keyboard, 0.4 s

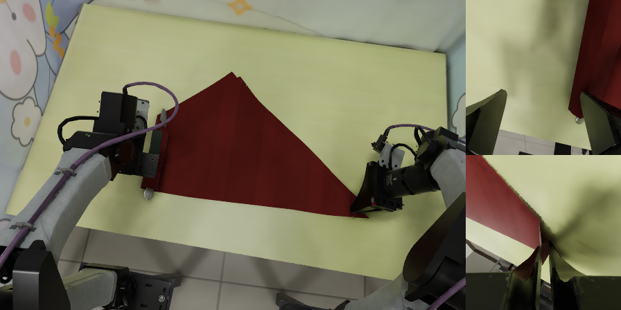R 283 786 131, -46 89 3, 88 46 -14, 9. L -240 752 224, -15 93 34, 97 20 -12, 87. Camera 802, 0 95 31, 100 0 0

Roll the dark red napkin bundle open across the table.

R> x9 L> a1
